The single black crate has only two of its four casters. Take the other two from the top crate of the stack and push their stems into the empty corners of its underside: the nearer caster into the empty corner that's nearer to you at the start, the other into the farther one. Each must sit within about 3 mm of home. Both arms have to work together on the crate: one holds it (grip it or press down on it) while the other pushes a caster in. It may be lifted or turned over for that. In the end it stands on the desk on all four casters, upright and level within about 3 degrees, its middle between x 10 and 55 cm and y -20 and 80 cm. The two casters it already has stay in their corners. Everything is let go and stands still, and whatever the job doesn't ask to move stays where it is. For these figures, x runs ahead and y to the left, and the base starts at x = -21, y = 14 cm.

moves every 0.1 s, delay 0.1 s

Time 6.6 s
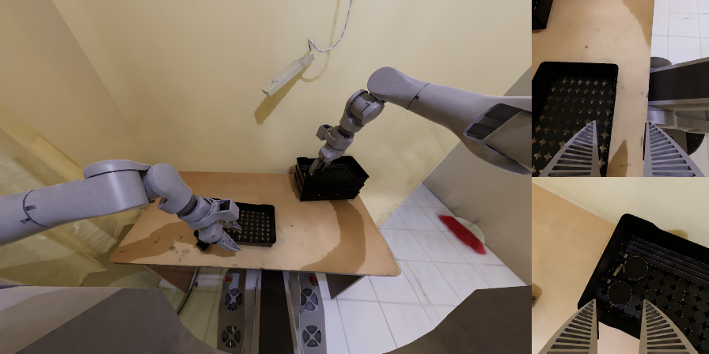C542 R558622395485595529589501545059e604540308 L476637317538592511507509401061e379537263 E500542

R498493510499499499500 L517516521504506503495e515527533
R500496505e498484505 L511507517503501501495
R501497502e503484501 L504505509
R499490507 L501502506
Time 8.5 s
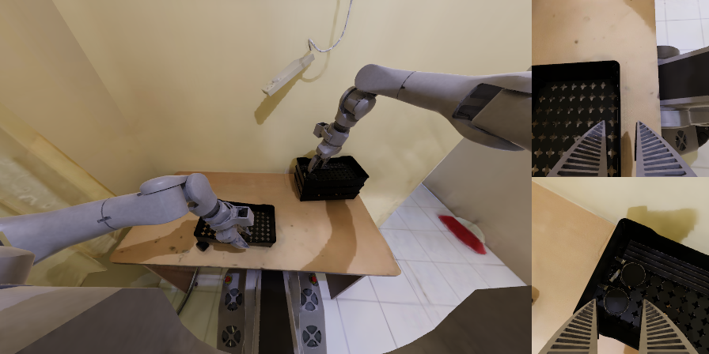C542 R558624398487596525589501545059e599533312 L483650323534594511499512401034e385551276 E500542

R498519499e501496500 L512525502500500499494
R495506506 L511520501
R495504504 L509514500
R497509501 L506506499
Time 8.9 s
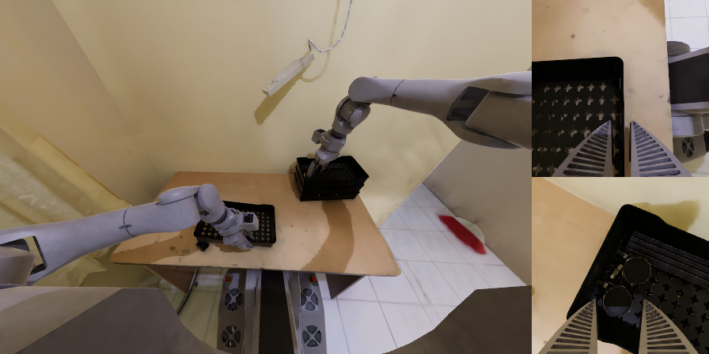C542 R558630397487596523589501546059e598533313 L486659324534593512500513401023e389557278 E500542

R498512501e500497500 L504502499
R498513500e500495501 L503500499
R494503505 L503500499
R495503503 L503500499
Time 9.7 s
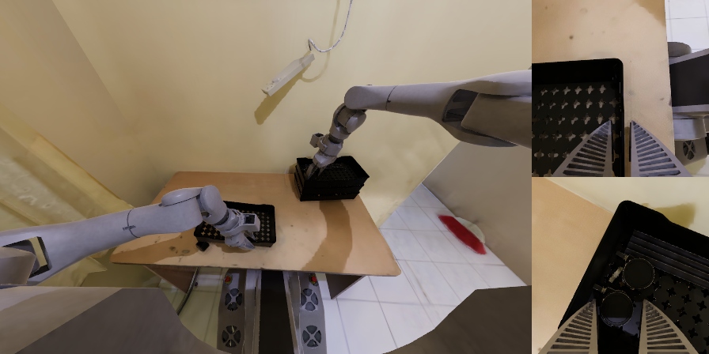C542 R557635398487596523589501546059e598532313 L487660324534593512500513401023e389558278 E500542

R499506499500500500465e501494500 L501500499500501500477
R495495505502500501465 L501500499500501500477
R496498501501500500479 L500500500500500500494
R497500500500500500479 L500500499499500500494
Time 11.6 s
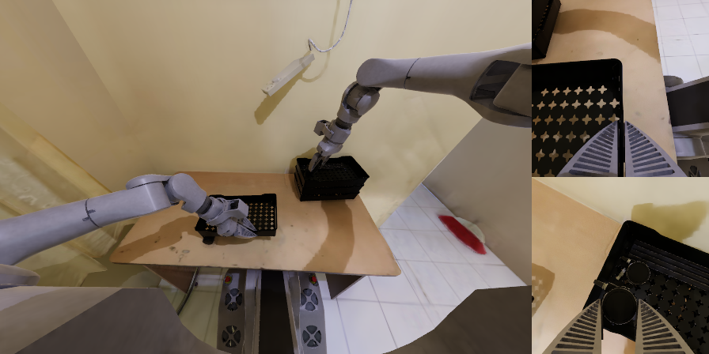C542 R556618395482596522589506546046e602523311 L490644328559580509500512401006e381546267 E500542

R473498463493499516490e522496483 L498471517500502482495e498504484
R468504462494499518490 L498476510498502481495
R465509458493499520490 L498473514499502481495
R465514454491499520490 L493473518500501481495
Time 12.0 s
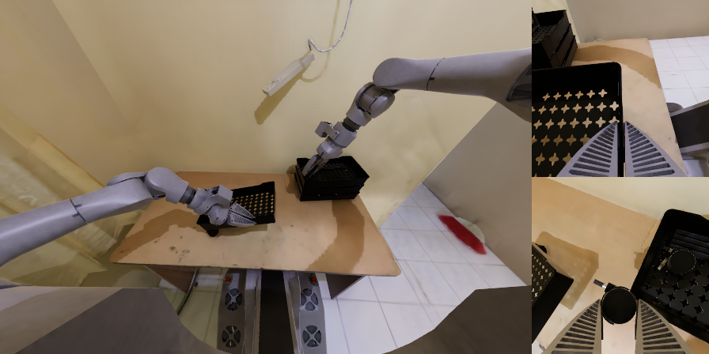C542 R542616380459590513583531546046e610522305 L489631334578562506500510400006e380546262 E500542

R464514454491499519490 L491472519500501481495e508527500
R464514454492499518490 L488476516501501483495e507524501
R464514454492499518490 L488480511501500485495
R464513454492499517490 L487485508501500489495
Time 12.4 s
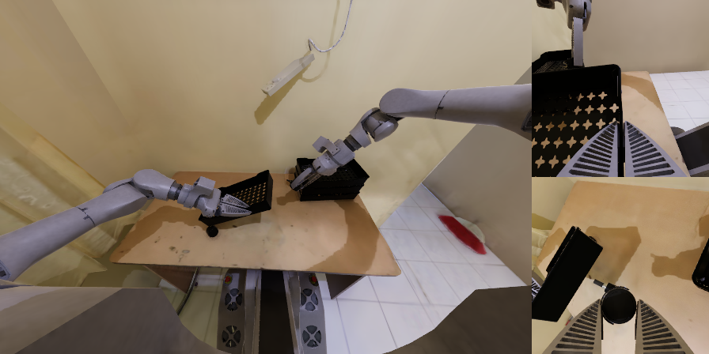C542 R526619362436577503570557543046e617530297 L485621339591541504501508400006e382553263 E500542

R464515453492499516490 L489488506501500491495
R468514457493499514490 L493492505501500494495e501498508
R473513462494500513490e505524484 L495494504501500496495e499493509
R479511470495500510490e503520487 L494495507
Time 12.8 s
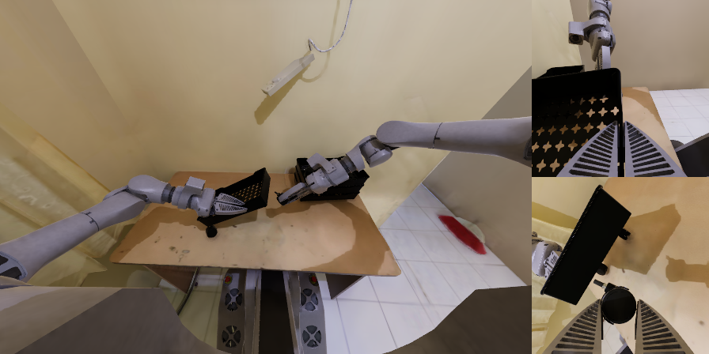C542 R512621346421561496555574539046e620538290 L481617340596529503501507400006e383556264 E500542

R485512474495499507490 L497496505
R490508483497499505490 L499498502
R494507488498499503490 L500498502e498491504
R498506491 L500498502e498491504
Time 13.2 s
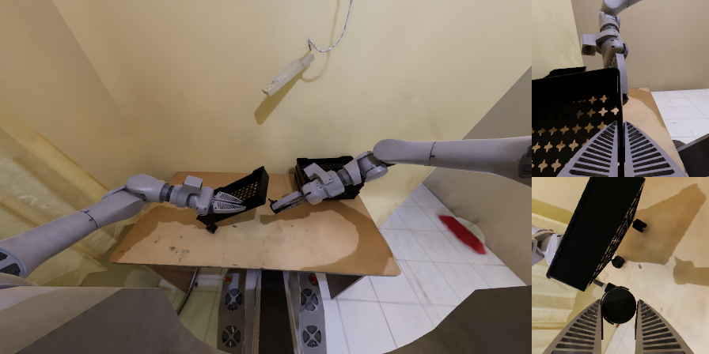C542 R506623339415552494547581536046e621543287 L481617340596528503501507400006e383555266 E500542

R500505494 L497497505
R500504496 L500498502
R500504496 L501501499
R501504496 L501501499
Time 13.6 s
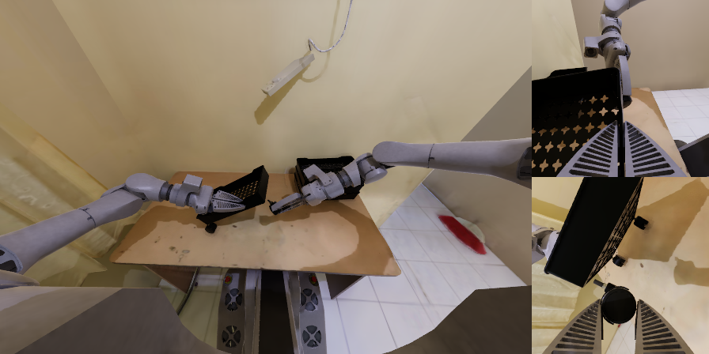C542 R505623338414551493546582535046e621544287 L480616341596529504501508400006e383553267 E500542

R501503497
R500502499
hold
hold
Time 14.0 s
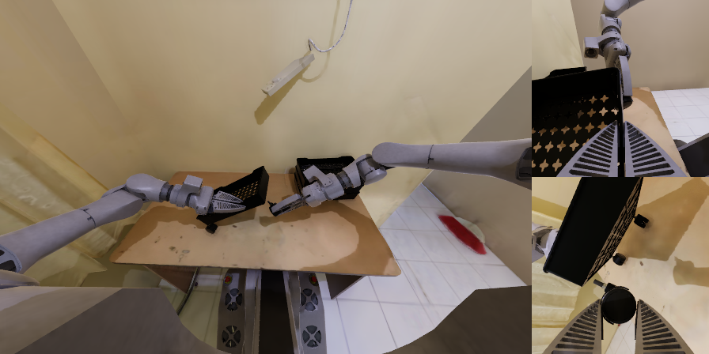C542 R505624337414551492546582535046e621544287 L480616341596529504501508400006e383553267 E500542

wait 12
R495501491495503505490
R490503484491505509490
R493504487492504507490
R495498496496502502490
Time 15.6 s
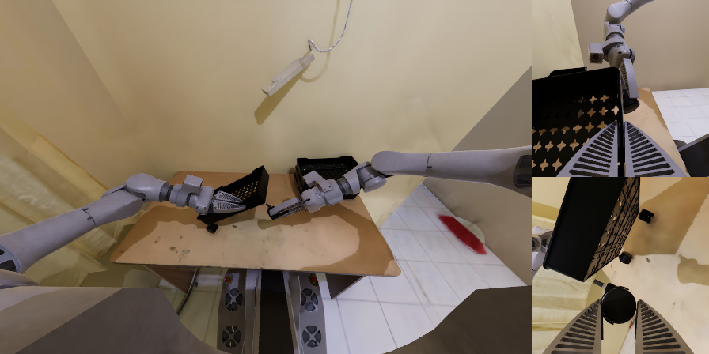C542 R503624333411545492541587528046e621546285 L480616341596529504501508400006e383553267 E500542

R495492501
R493488501
R492485502
R491483503
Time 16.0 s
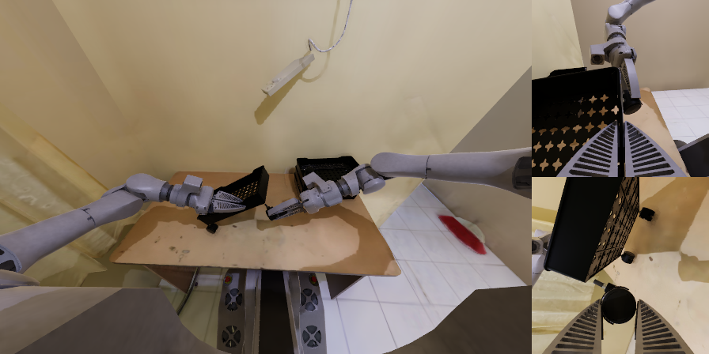C542 R501623333410544492541588524046e621546285 L480616341596529504501508400006e383553267 E500542

R491481504
R494486503
R497492501
R497494501
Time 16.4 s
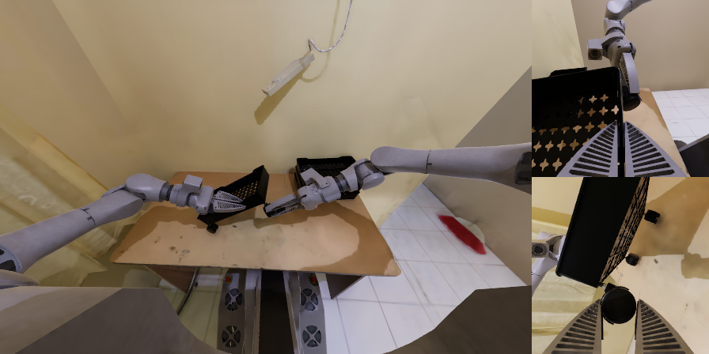C542 R499619334411544492541588525046e621545286 L480616341596529504501508400006e383553267 E500542

R498494501
R498494502
R498494502
R498495501
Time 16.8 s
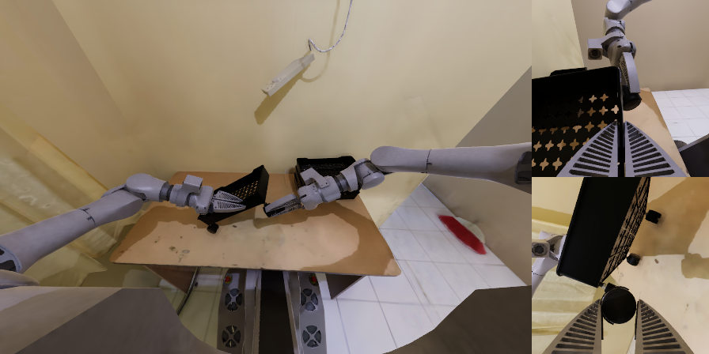C542 R499619334411544492541588525046e621545286 L480616341596529504501508400006e383553267 E500542

R498496501
R499497501
R499498501
hold
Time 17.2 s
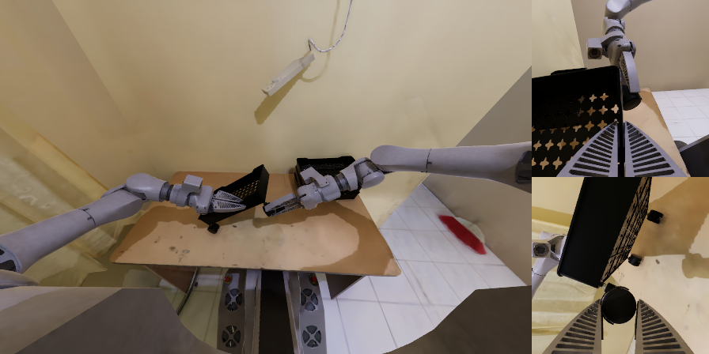C542 R499618334411544492541588525046e621545286 L480616341596528504501508400006e383553267 E500542

hold
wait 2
R501502500 L499502500
R501502500 L499502500
R501502500501500500514
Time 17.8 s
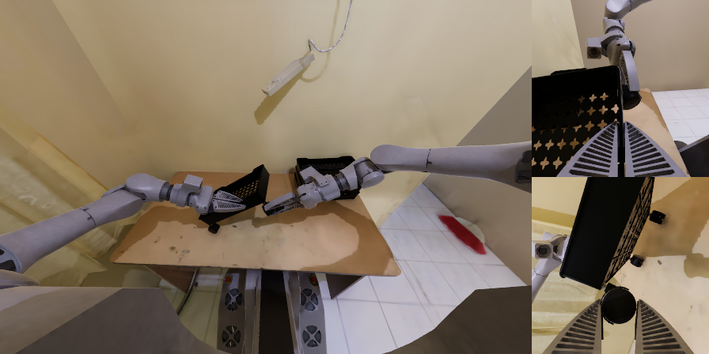C542 R498617334410543492540588525046e621545286 L480616341596528504501508400006e383553267 E500542

R501502500501500500513
R501502500500500500511
R501503499
R501502499
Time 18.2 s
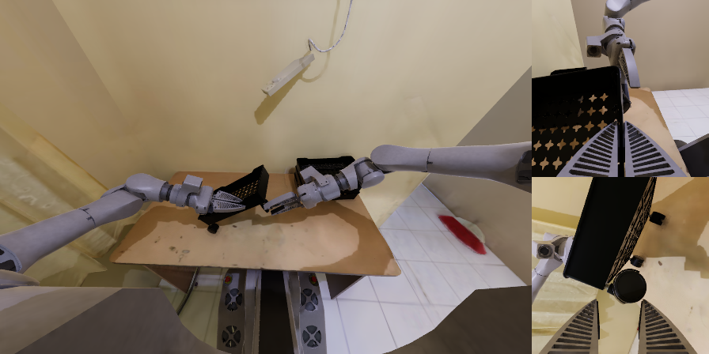C542 R498617334410543492540588525057e621545286 L480616341596529504501508400006e383553267 E500542

R501502499
R501502499
R511497501
R522492504501500499500
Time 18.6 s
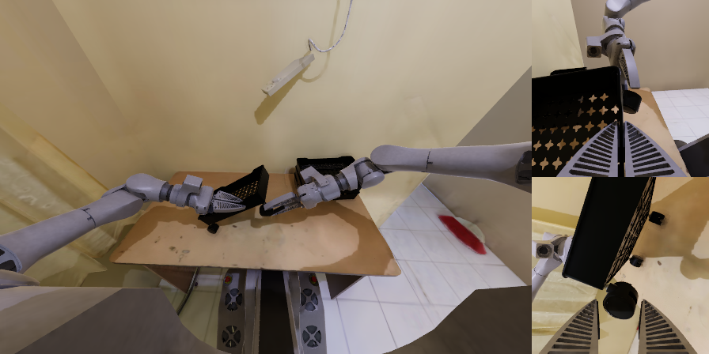C542 R499617334410543492540588525057e621544286 L480616341596529504501508400006e383553267 E500542

R537487517505499496500
R545483528509498495500
R544485542514497492500
R540488550518496489500
